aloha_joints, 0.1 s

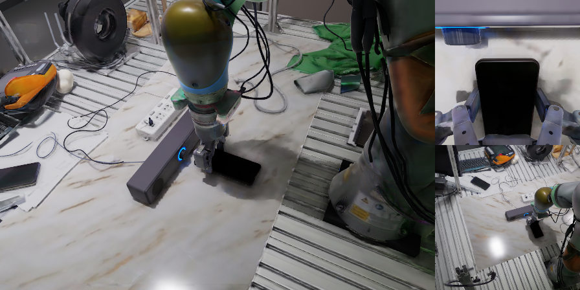R joints -2 32 10 -118 -10 34 16, 398 50 8, -4 0 -100, 1 -100 0, 73. Camera 118 495 654, 34 -57 -74, -88 -47 -5
[-0.027, 0.555, 0.177, -2.054, -0.168, 0.592, 0.278, 0.83]

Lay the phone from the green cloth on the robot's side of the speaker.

[-0.026, 0.554, 0.177, -2.055, -0.170, 0.590, 0.279, 0.44]
